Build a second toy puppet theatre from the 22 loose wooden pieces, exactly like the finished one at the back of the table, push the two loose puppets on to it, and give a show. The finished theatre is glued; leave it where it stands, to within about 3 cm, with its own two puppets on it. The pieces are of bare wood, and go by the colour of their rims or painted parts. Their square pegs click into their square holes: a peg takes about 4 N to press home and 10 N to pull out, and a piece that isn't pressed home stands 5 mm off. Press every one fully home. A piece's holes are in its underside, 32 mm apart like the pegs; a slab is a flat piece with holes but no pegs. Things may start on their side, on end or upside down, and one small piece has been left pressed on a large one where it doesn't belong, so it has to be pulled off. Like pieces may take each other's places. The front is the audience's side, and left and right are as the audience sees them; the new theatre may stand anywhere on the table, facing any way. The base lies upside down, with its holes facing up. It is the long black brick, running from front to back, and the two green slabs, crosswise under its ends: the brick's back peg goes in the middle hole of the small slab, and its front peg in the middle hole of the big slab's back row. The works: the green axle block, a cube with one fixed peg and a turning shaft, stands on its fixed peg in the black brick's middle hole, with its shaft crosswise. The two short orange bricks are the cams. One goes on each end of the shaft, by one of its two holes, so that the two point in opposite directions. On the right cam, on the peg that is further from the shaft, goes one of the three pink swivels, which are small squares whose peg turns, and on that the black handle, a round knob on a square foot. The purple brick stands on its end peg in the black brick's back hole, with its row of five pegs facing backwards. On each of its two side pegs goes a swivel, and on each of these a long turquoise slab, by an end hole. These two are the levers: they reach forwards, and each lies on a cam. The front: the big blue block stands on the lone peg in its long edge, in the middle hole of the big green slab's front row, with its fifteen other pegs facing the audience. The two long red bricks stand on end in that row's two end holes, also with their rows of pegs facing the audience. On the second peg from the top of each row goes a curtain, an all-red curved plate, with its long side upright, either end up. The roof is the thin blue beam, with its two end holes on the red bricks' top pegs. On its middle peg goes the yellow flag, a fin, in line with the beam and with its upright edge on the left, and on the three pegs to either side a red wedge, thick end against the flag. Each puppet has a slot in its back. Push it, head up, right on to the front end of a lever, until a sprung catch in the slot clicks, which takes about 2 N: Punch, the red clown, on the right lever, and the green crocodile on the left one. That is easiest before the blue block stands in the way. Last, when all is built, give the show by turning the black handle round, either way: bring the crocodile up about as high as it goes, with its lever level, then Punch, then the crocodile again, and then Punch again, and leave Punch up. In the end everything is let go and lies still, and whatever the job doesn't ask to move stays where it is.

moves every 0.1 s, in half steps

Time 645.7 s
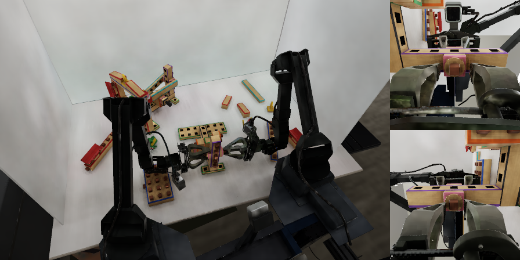C549 R526674375401498484501400502025 L513672371598498521498400499042

hold
hold
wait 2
R514500507 L473500499500498500500
R529504512502502499500 L445500500
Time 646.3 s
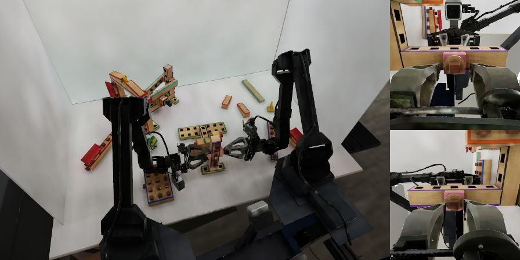C549 R527674375401498485502400502025 L511672370598498520498400499042

R539504514 L421494497504496502500
R542504512 L413486491508498503500
R539500506501494502500 L429456479528512511506
R538498507503490500500 L447430469543522519506
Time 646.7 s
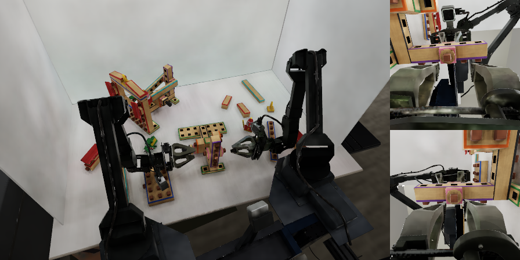C549 R534674377401498486501400503025 L499669369598498519500400492045

R537492531519474494515 L459412459560532530505
R537488552534462487515 L464406452571538539500
R546486587549452474520 L461414449580540547500
R553484613555450463512 L460422447584540552500
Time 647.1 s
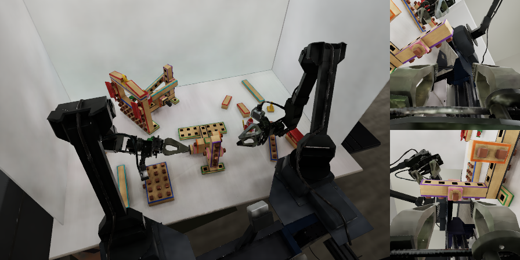C549 R541671387407512465493401486047 L492650359598520497515419443049

R558484635556456455506 L450438454584540557500
R557482646552464453500 L442448460586538560500
R559484658545476448500 L426460479585540564500
R558482666541482446500 L416464498584542567500
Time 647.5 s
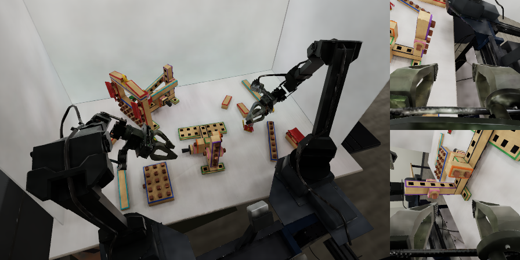C549 R551668407422543455473412461050 L485641350585553492517460410049

R559488673538490443500 L400474522580544568500
R560492678536498440500 L389480540574546568500
R562504676532506439500 L378496560565550566500
R566512675532514439500 L371508571555554564500
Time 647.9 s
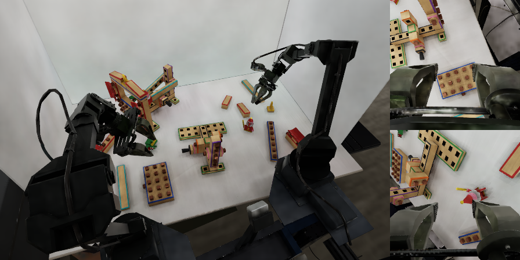C549 R563668434445575463445434448050 L468639352556583502493508401049

R569518673533520437500 L371530577544558560500
R571520668535526436500 L369548578535560557500
R571526666539530438500 L373568573526564552500
R570528664544532441500 L377576569519566547500
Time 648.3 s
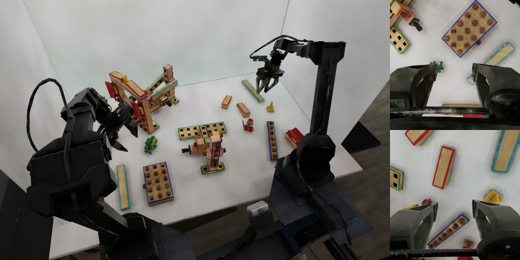C549 R580676462479597484415474454050 L444650363524597506445519419049

R558548638539526453500 L386592561512568542500
R543564614535518464500 L392602556508570540500
R520560572523508480500 L406614550504570536500
R498546544515502493500 L413622546502568530500
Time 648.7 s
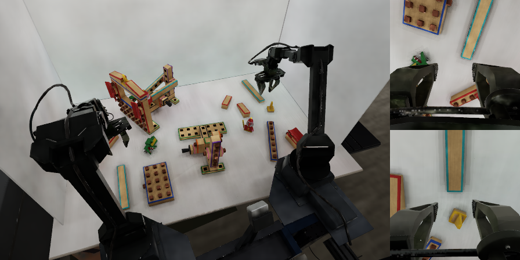C549 R589690474498600497408497461050 L428669370505600502412505452049

R489516530510500499500 L434624533500554521500
R487492527508500501500 L449624523499540514500
R487482527508500501500 L472600511497520505500
R485478529511500501500 L487578498493508501500
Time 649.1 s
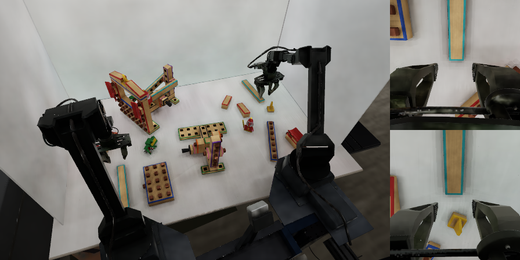C549 R589693474498600495408497461050 L422688372499600499404498473049

R486476533511500501500 L493544498
R485476531511500501500 L491522502
R485476531511500501500 L492510507
R485476531511500501500 L492506509
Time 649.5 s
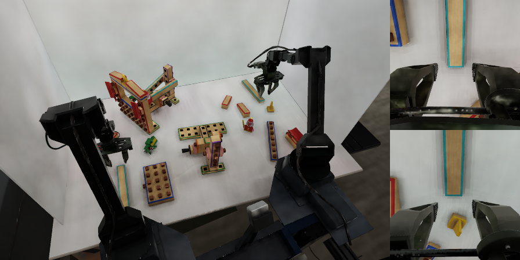C549 R588693475498600497408497461050 L422692371499600497404498473049

R488480526511500501500 L491506508
R492484518507500502500 L492506509
R496486511 L492502507
R499488508 L492500509
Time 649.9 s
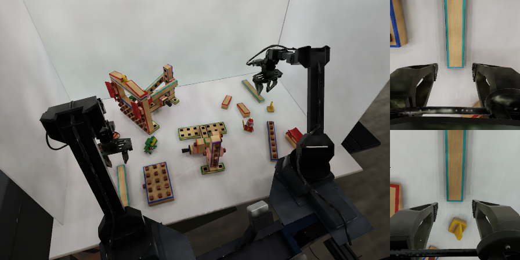C549 R587691478498600500408498461050 L422693371499600496404498473049

R501490504 L494498508
R501494502 L495498507
R501494502 L498498504
R501494502
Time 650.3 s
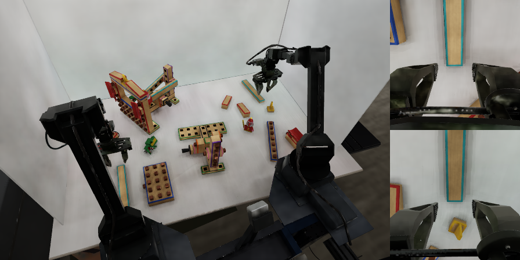C549 R587691478498600500408498461050 L421692371499600497404498473049

hold
hold
hold
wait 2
R501516502502500499500 L498516504504498502500
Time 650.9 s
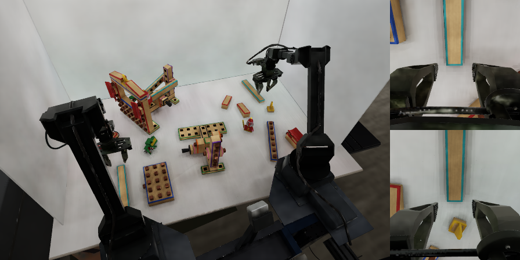C549 R587690478497600500408498461050 L421692371499600497404498473049

R501532504 L495532507507496502500
R501552502 L498548501
R500570494 L503556492
R502572487 L508554482496498498500
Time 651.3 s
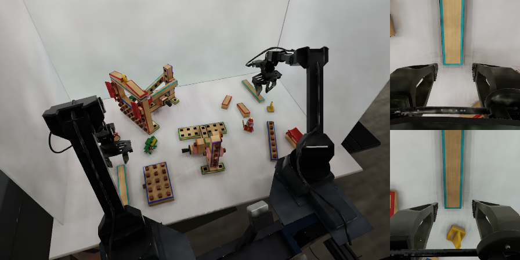C549 R587695480498600503408499461050 L420700374497600502404498472049

R503568485493500498500 L509550479493500498500
R503552485493500498500 L511532480495500497500
R501540486493500498500 L510516484
R501528489 L507506486
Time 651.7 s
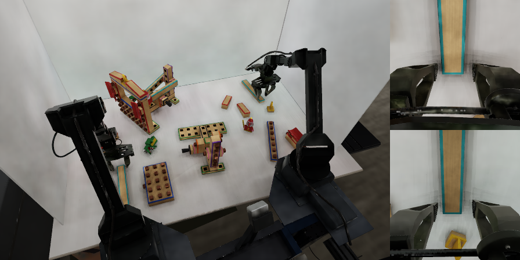C549 R587700479498600502408499461050 L420704373498600501404498472049

R499526490 L508506485
R499524490 L508504485
R500524487 L506502489
R498518491 L503502492
